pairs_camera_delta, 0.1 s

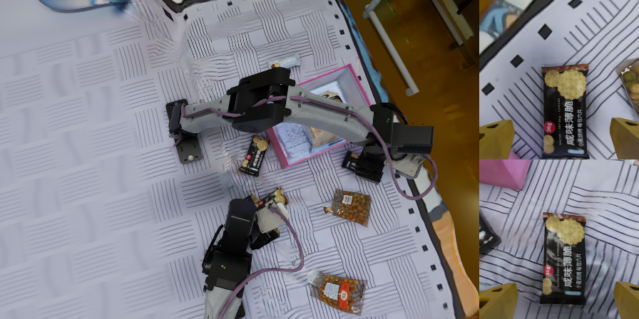R 63 144 710, 46 -24 86, 58 81 -9, 70. L 377 9 728, 44 33 84, -44 89 -12, 68. Camera 804, 0 -16 -99

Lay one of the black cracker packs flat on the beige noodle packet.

R: position x=+0 y=+0 z=+0 rotation rx=+0.0 ry=+0.1 rz=-0.1 grip=-1 | L: position x=+4 y=+5 z=+11 rotation rx=+0.1 ry=-0.7 rz=+0.1 grip=+1
